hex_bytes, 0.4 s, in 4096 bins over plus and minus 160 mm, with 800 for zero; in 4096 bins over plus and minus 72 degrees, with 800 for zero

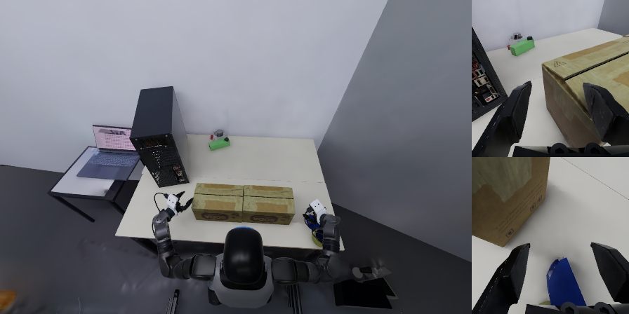R 371 948 415, -28 71 64, 85 -12 51, 64. L -252 873 464, 53 19 83, 84 3 -54, 57. Camera 1055, -1 77 64, 100 1 0

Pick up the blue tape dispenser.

6BA86E7AD8D454B7263B59A79B08BE6858737C1498
